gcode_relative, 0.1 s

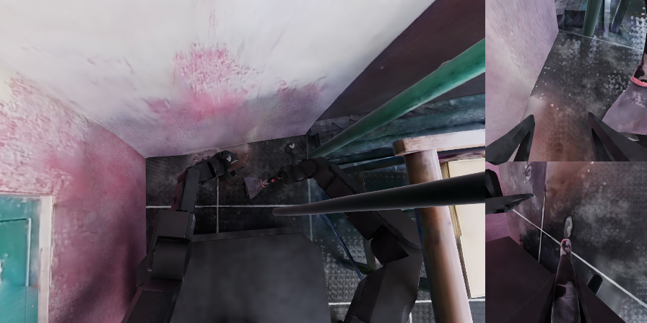R 385 -196 163, -13 62 -77, 16 -75 -64, 19. L 466 -50 120, 28 -77 -57, -94 -34 0, 55. Camera 306 -11 1138, 15 -6 -99, -8 -100 4

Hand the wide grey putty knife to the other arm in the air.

T1 G91 G1 X-0.3 Y0.5 Z-0.1 A0.0 B0.0 C0.0 S0.4
T2 G91 G1 X0.0 Y0.0 Z0.0 A0.0 B0.0 C0.0 S56.2
